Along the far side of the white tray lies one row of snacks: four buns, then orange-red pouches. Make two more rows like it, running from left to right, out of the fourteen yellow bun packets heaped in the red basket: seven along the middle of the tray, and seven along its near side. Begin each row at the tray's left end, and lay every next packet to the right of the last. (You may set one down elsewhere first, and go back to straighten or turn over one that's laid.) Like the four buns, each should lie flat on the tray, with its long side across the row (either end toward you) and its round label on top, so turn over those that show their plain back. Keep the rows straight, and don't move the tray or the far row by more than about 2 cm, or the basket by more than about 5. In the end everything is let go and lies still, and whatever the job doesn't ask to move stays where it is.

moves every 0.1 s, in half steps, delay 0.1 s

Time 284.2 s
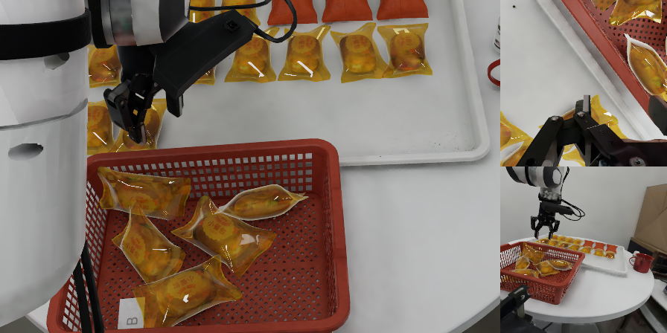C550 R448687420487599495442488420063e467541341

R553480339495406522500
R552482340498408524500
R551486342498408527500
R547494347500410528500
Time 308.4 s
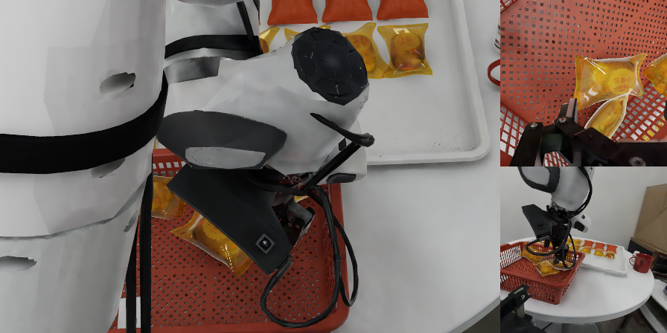C550 R473693389466591524430458557088e484535326

R515500494502496494500
R515500492502496494500
R510500491501496496500
R506500492
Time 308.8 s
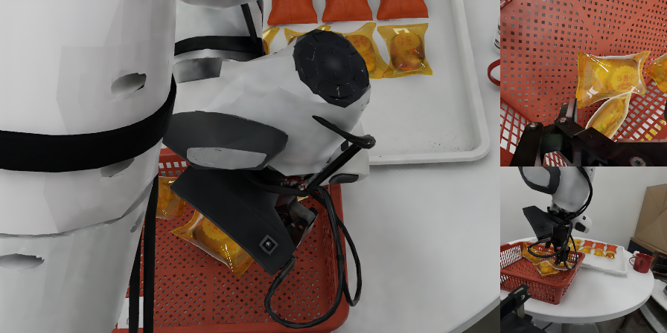C550 R474693389467591525429459557088e484536326

R502500491
R499500492
R498500493
R498500493
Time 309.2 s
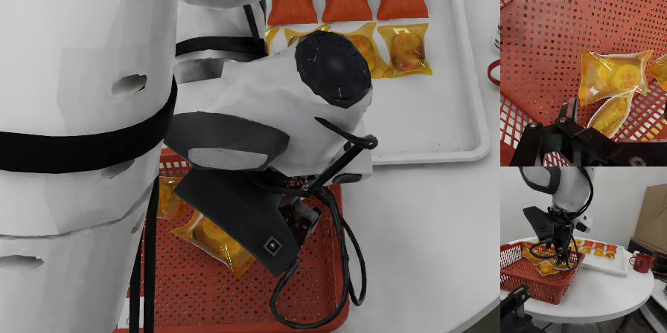C550 R474693389468591525428459556088e485536326

R498500496
hold
hold
hold
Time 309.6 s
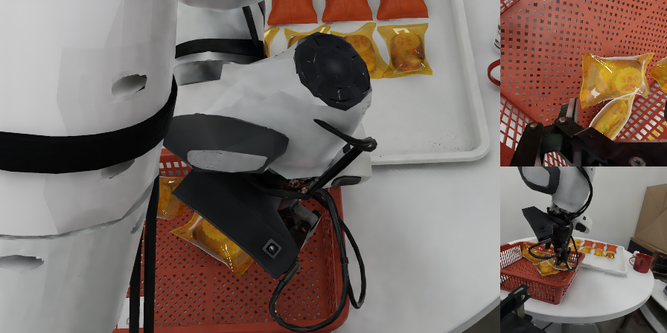C550 R474694388467591525428459556088e485536326

hold
R482502519
R461508538
R461538541
R466572537
R480594527
R492608519
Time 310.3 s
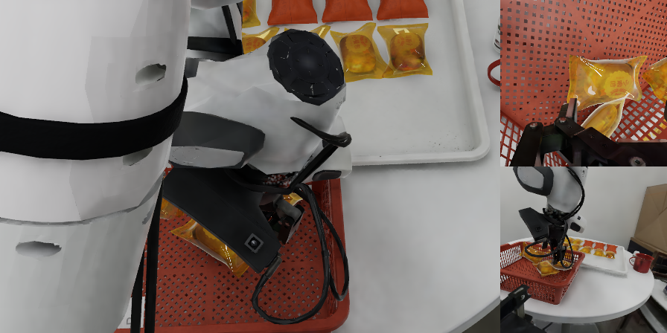C550 R470696391469592524426461555088e486539329

R499592520
R503572521
R504546524
R502528525
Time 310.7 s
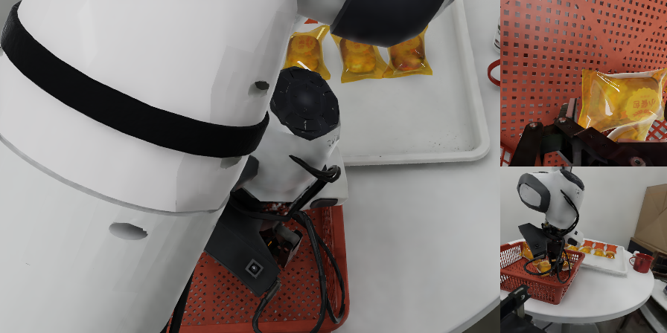C550 R469708391468592523426461555088e494550335

R490514528
R477506530
R464504525
R458506517
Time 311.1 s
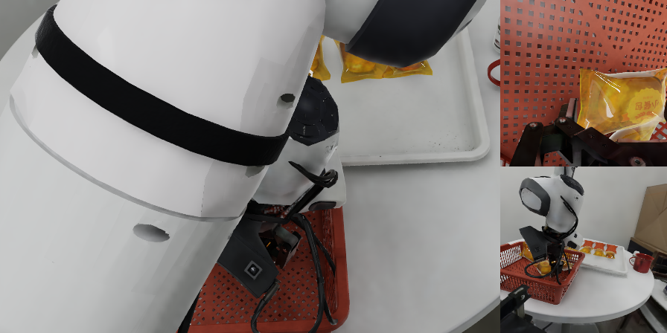C550 R467709392468592524427460555088e497554335

R452508507
R452512499
R450514492
R448516488501502506500
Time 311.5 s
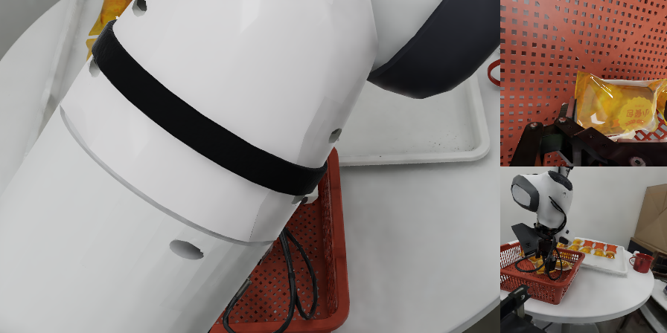C550 R461708392470592523426462555088e501559335

R446514489503500505500e557574485
R444512490503500505500
R456506497
R469502503502504504500
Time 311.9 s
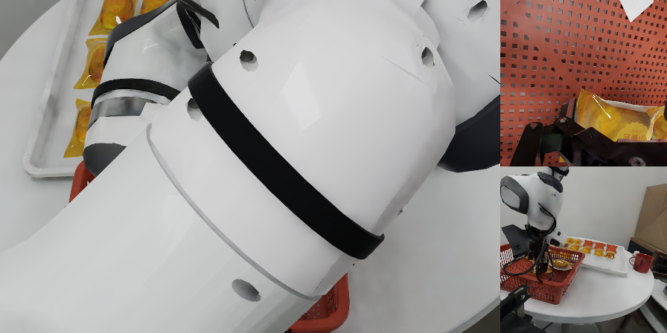C550 R454710389469592523425461554088e509568333

R495488503502506504500
R513478500503506503500
R517446501504502501500
R514416502506496499500e432362475
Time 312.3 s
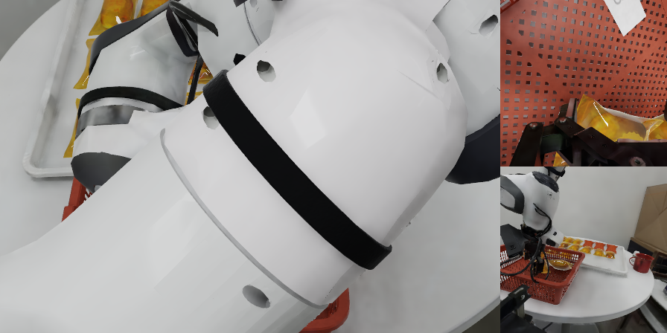C550 R452709388468592523426461554088e510568332

R513402503510470491481e380316481
R513394500515448482481
R517410498517428473483
R515426494517420470493
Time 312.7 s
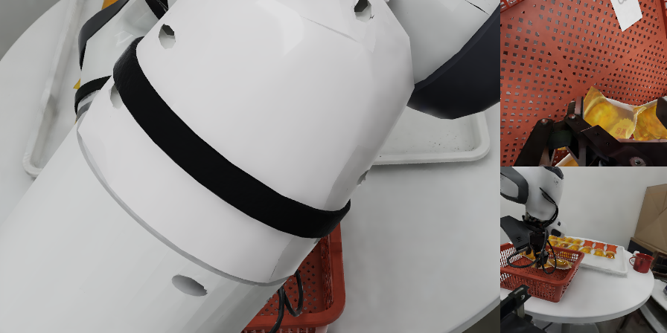C550 R454700389468592524417460540072e502553329

R519448493517414470500
R523464491519410471500
R529478490516410474500
R532488490515408476500e451464488
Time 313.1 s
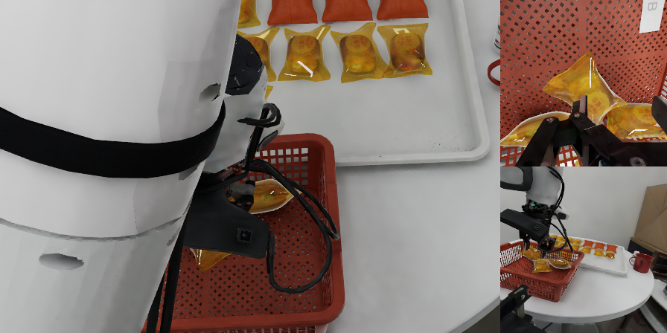C550 R457693389473594521404473498068e486538328

R528500495514414477500
R523506498512418479500
R508504499507442488500
R501502498502464494500
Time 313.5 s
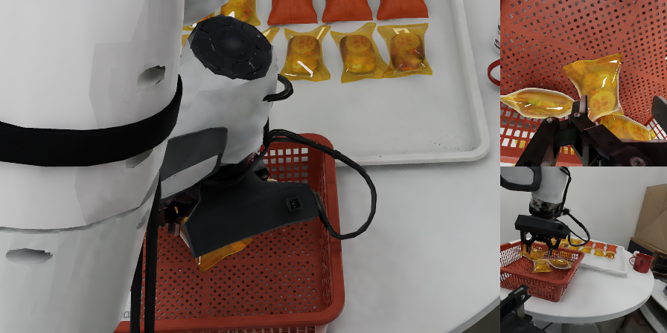C550 R462693388477596518410486458068e482536328

R497498500500480497500
R497496500500488500500
R496494502499492502500
R497494503499494502500
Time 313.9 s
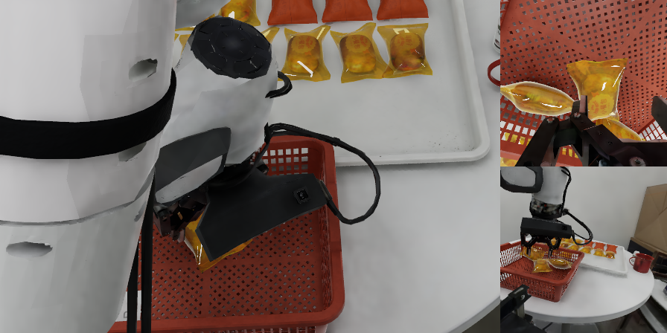C550 R462694388477596517415489449068e482536328

R499494502
R500494503
R497496503
hold
